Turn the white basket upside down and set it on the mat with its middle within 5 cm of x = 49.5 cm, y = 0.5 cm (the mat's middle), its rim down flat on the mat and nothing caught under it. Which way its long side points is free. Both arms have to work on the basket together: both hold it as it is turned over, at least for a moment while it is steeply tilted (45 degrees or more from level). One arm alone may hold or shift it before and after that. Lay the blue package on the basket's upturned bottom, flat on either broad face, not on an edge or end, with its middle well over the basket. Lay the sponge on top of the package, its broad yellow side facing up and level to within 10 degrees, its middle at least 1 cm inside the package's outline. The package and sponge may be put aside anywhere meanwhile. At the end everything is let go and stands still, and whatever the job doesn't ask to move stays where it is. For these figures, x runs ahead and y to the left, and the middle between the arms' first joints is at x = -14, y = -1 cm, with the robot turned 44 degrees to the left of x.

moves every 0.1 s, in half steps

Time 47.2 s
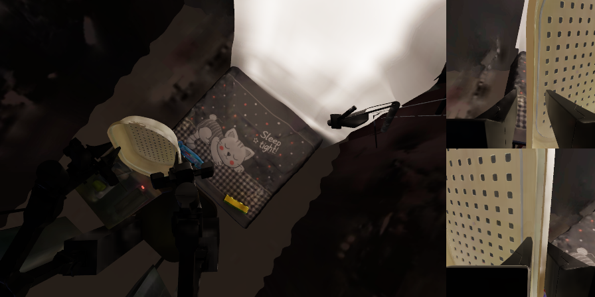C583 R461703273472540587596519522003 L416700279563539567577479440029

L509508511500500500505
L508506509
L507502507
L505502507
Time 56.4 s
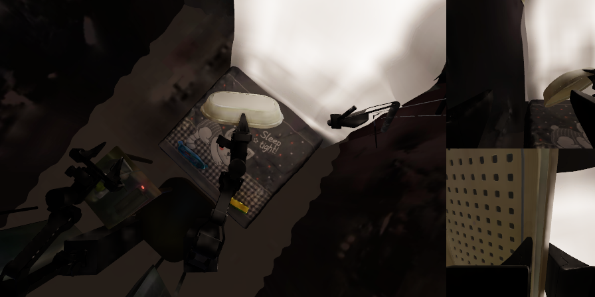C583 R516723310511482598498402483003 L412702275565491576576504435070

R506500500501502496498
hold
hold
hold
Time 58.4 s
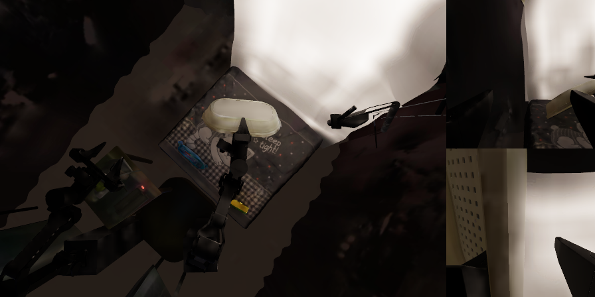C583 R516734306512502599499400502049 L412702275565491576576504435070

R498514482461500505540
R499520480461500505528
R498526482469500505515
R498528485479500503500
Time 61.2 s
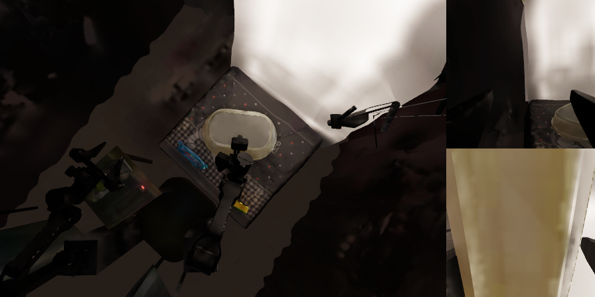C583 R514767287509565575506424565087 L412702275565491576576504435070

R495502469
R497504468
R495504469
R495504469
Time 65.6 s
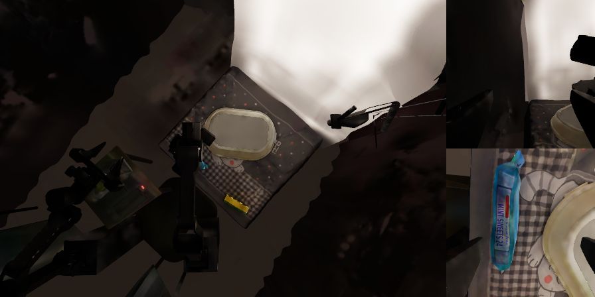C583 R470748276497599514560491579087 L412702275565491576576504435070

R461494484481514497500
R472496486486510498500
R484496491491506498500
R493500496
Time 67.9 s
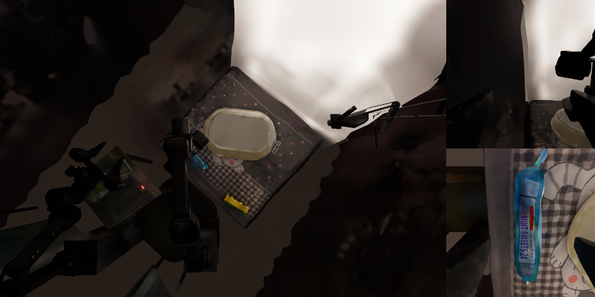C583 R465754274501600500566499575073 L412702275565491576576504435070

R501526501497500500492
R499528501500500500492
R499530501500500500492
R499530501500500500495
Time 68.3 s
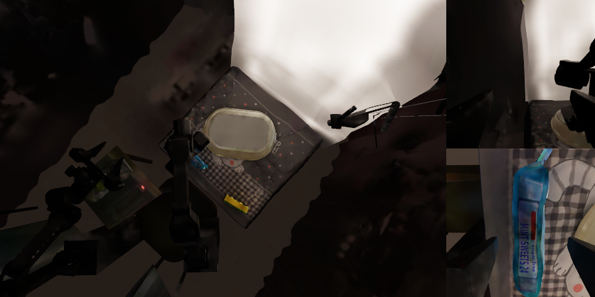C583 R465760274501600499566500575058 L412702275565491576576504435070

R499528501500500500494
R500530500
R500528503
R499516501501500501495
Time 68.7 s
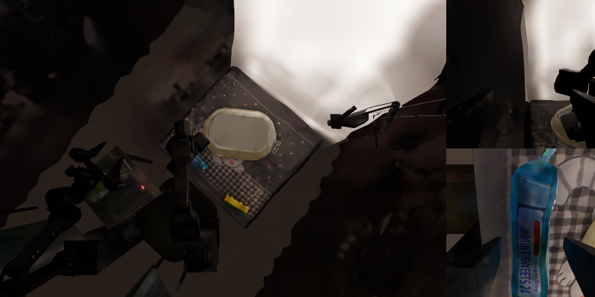C583 R465765274501600499566500575054 L412702275565491576576504435070

R499506501500500500495
R499500501500500500492
R500498503503500500492
R503500500500500500492
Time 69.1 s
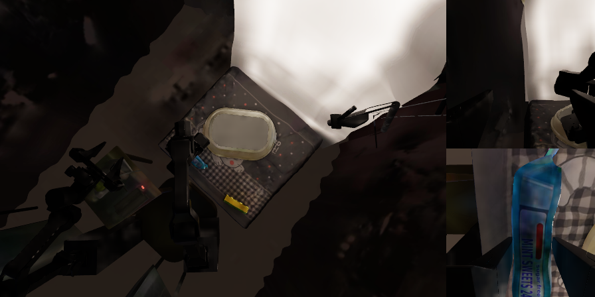C583 R465766274501600499566500575037 L412702275565491576576504435070

R500500500500500500492
R499498501501500501492
R500500500500500500492
R499498501500500500492
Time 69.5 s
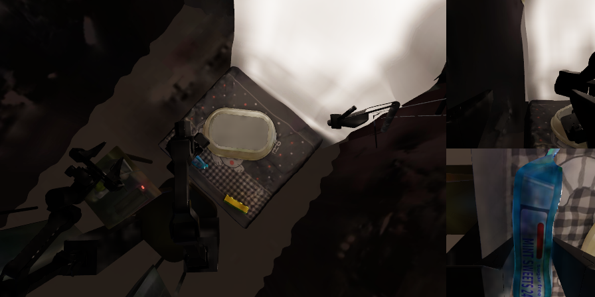C583 R465766274501600499566500575028 L412702275565491576576504435070

R501498501500500500495
R501498501501500501492
R499500501501500501495
R499500501500500500495
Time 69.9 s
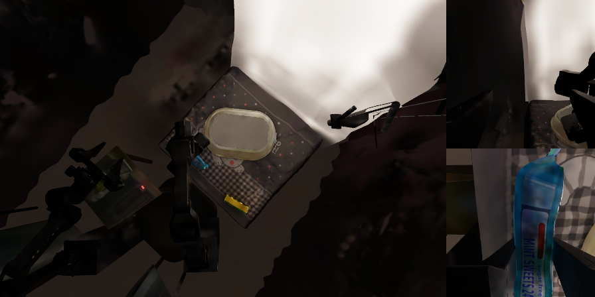C583 R465766274501600499566500575025 L412702275565491576576504435070

R500486500503500500506
R500476500
R500470500504500501500
R500468500
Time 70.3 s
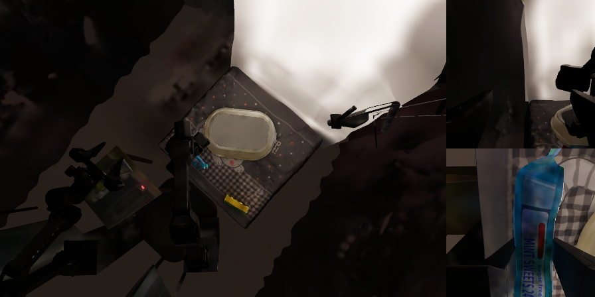C583 R465762274500600501566499575025 L412702275565491576576504435070

R500468500506500500500
R500468500
R499468501504500501500
R499470501
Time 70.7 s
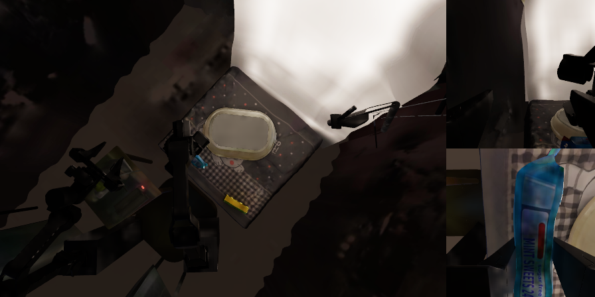C583 R465756274500600503566497575025 L412702275565491576576504435070

R499472501506500500500
R501470501
R500468500504500501500
R500468500504500501500
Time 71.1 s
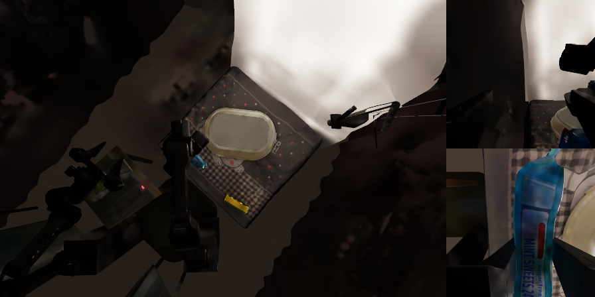C583 R465750274500600506566495575025 L412702275565491576576504435070

R500468500
R500468500506500500500
R500468500
R501472501504500501500
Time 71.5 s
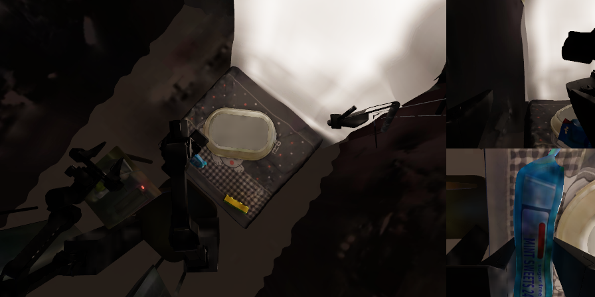C583 R464744274500600509566493574025 L412702275565491576576504435070

R499482501
R499496501
hold
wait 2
R504498504503498500500
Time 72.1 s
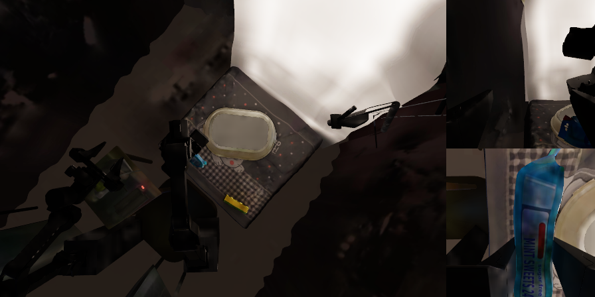C583 R465743274500600510566493574025 L412702275565491576576504435070

R514502515507494501500
R527502530514490502500
R539506543521484500500
R554502554527478497500
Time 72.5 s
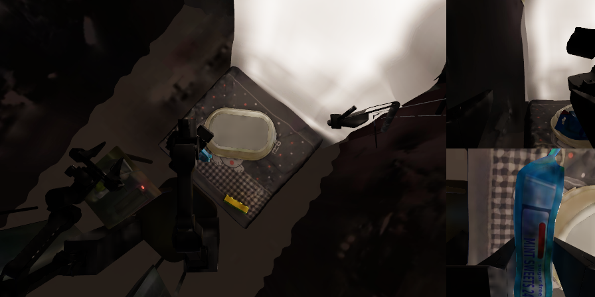C583 R471744281498598520560485579025 L412702275565491576576504435070

R567500557531474493500
R580496561536472489500
R590492559537472485500
R597488554537472479500
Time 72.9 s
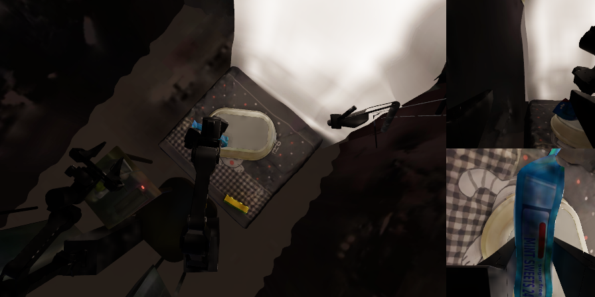C583 R487744293498590543543462582025 L412702275565491576576504435070

R599482545537474474500
R597478538537476471500
R594476527532478470500
R583476518527482470500
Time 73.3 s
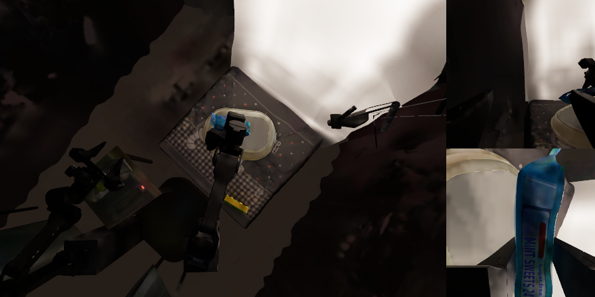C583 R507741300505578563520438576025 L412702275565491576576504435070

R570480512521486473500
R551484508516490479500
R531488504509494487500
R513494501504498496500
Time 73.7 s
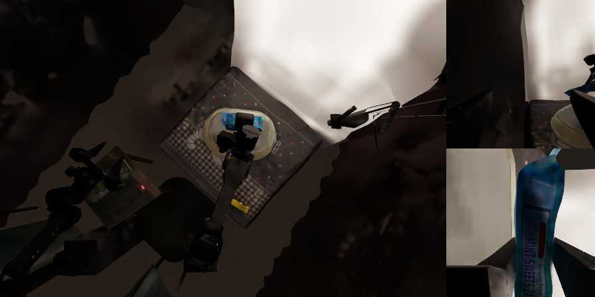C583 R517739301509571570507429571025 L412702275565491576576504435070

hold
hold
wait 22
R499510501
R500524500
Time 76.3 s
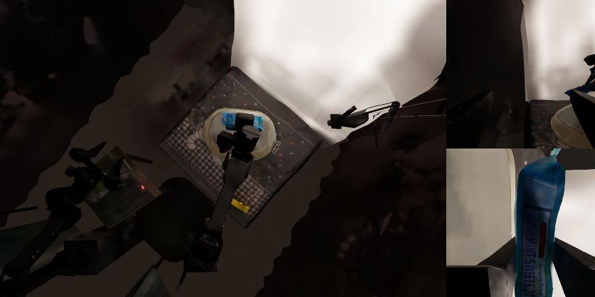C583 R516740301509570570507429570025 L412702275565491576576504435070

R500532500
R500532500
R501532501
R501522501
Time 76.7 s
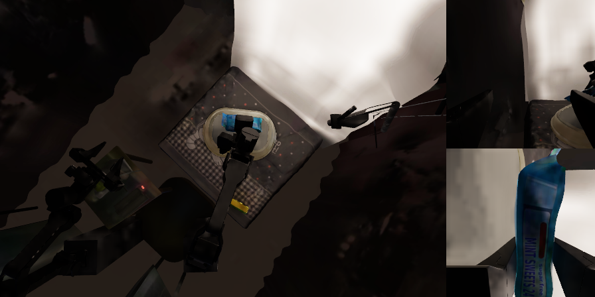C583 R516745301509570570507429570025 L412702275565491576576504435070

R500522500
R500524500
R500532500
R501532501
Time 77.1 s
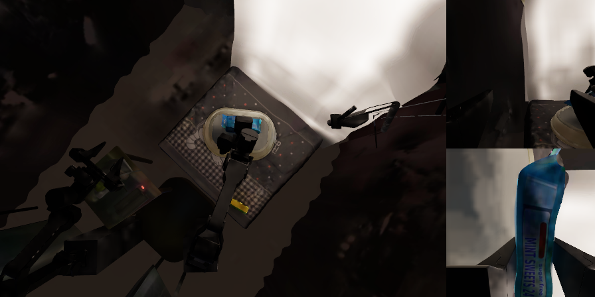C583 R516750301509570571507429570025 L412702275565491576576504435070

R500532500
R500520500
R501508499499500499540
R500502500500500500540
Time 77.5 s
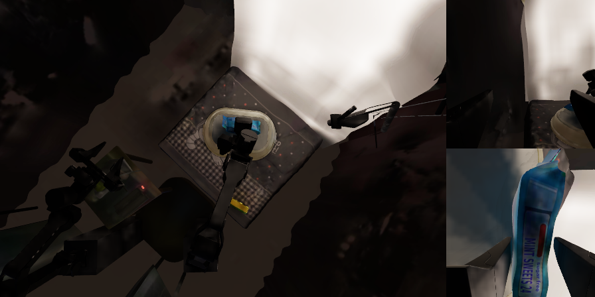C583 R516754301509570570507429570048 L412702275565491576576504435070

R499500501500500500540
R500502500500500500528
R500502500500500500512
hold
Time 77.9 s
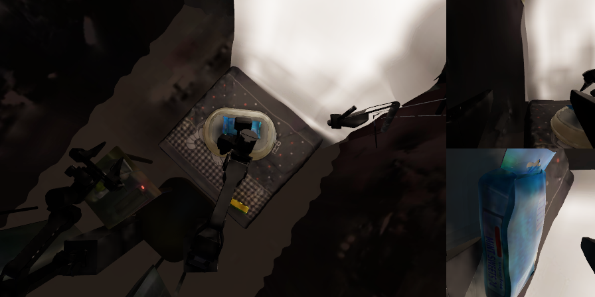C583 R516754301509570571507429570087 L412702275565491576576504435070

hold
hold
hold
R499506489
R500508476
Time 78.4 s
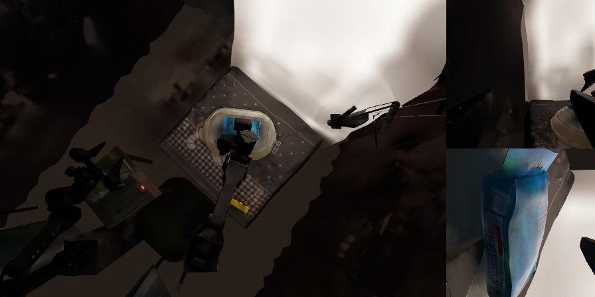C583 R516754300509570571507429570086 L412702275565491576576504435070

R498508482
R496502480
R496500478
R494502471
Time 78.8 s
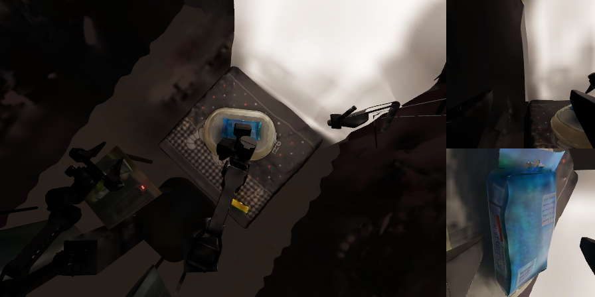C583 R516755295509570571507429570086 L412702275565491576576504435070

R497502470
R496502475
R498490482
R497478489
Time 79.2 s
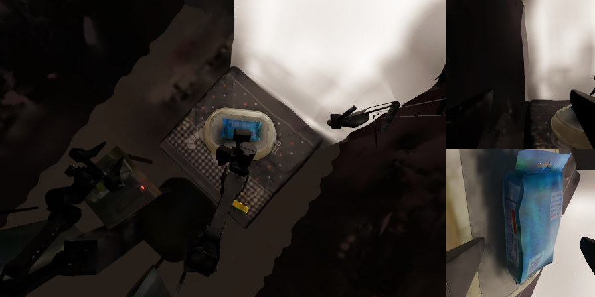C583 R515753291509570571507429570086 L412702275565491576576504435070

R498470490
R498470490
R500472492
R498472493
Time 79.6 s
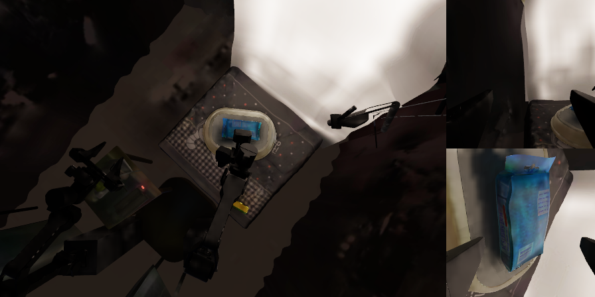C583 R515747289509570571507429570086 L412702275565491576576504435070

R497472492
R498474490
R498470490
R498472490
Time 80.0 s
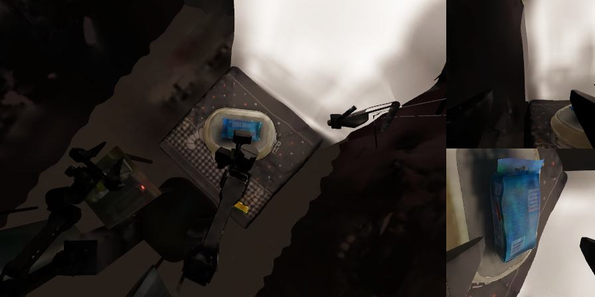C583 R515742288509570571507429570086 L412702275565491576576504435070

R498482496
R499494499
hold
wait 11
R501502496497502500500
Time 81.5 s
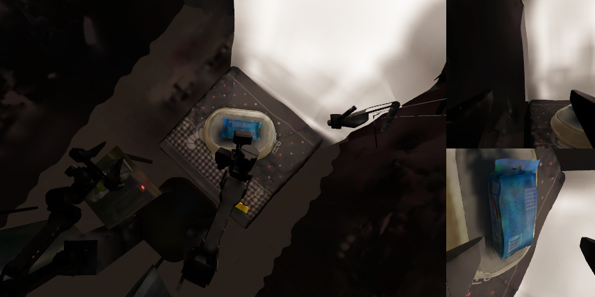C583 R515740287509570571507429570086 L412702275565491576576504435070

R505510480490504502500
R509518457482510505500
R512526436474514509500
R514530416469516510500
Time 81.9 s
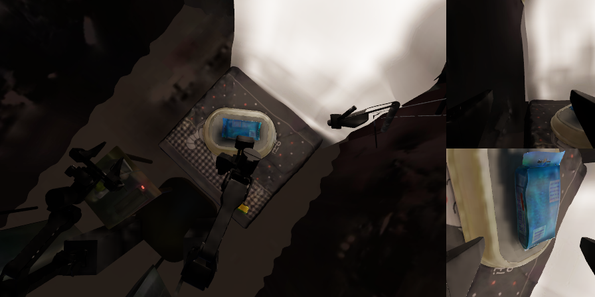C583 R516743280510578562513437577086 L412702275565491576576504435070

R510534402462518512500
R506532388460520512500
R497526380458520514500
R492518377458518514500
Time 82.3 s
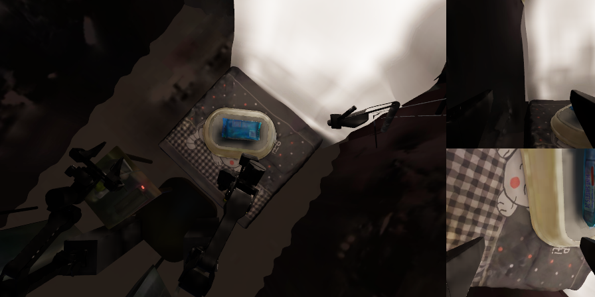C583 R517748255509594534529465589086 L412702275565491576576504435070

R486514378458518514500
R483508383460516512500
R483500396465514512500
R481498413471512512500
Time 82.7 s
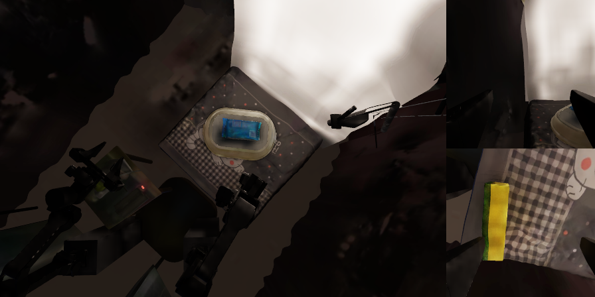C583 R513748232503600508540491591086 L412702275565491576576504435070

R484496434479508508500
R489496461486504504500
R498498485493502502500
hold
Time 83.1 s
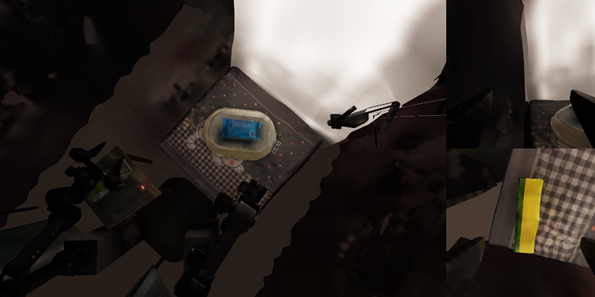C583 R511747226500600500543500590086 L412702275565491576576504435070

hold
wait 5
R497514500500504500495
R496524502500506500495
R494530500500508500492
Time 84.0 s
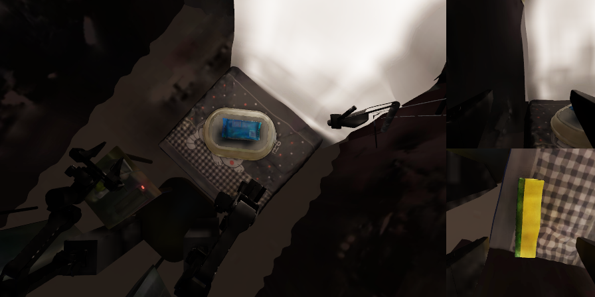C583 R511750226500600500546500589078 L412702275565491576576504435070

R493528502501508499494
R493530502500508500495
R496524502500506500500
R499524501501504501492
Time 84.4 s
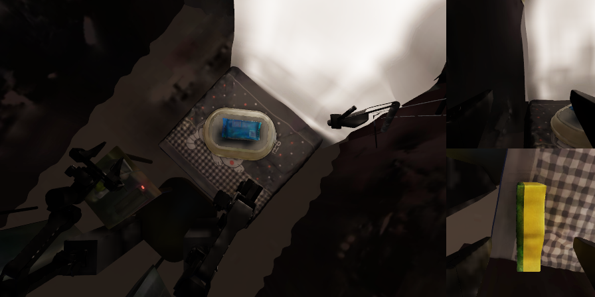C583 R510755226500600500550500587069 L412702275565491576576504435070

R499528499500500500495
R499530499500500500492
R499530501500500500492
R499532501
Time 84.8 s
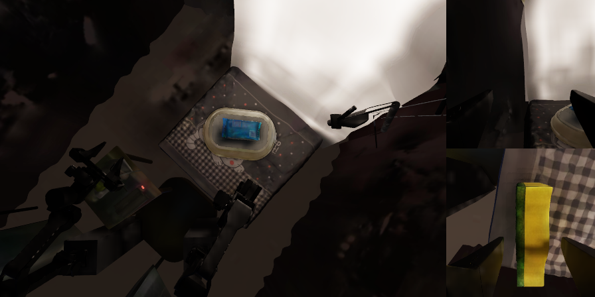C583 R510761226500600500550500587056 L412702275565491576576504435070

R500532500499500501505
R500530500
R500518500500500500492
R499506499500500500495
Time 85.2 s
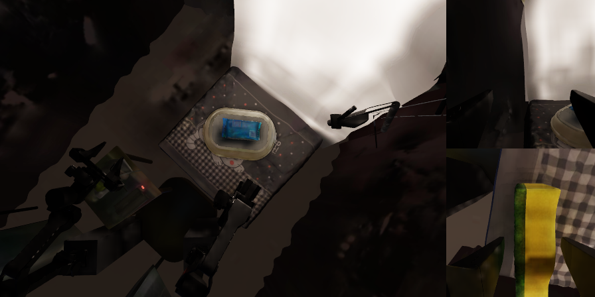C583 R510765226500600500550500587048 L412702275565491576576504435070

R500500500500500500492
R499500499500500500492
R499500499500500500495
R499502499500500500492
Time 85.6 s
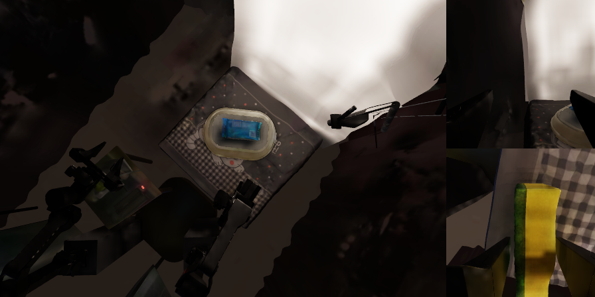C583 R510765226500600500550500587035 L412702275565491576576504435070

R499500501500500500492
R500500500500500500492
R500500500500500500492
R500500500500500500492
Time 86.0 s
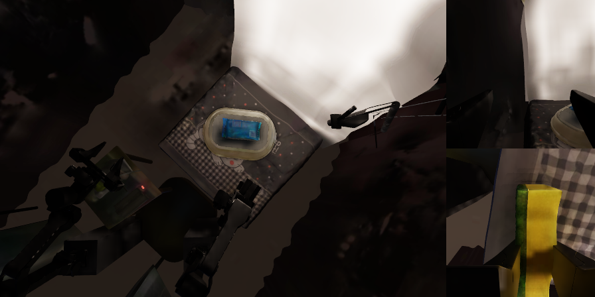C583 R510765226500600500550500587019 L412702275565491576576504435070

R500500500500500500492
R499500499500500500495
R500500500500500500492
R499500499500500500493
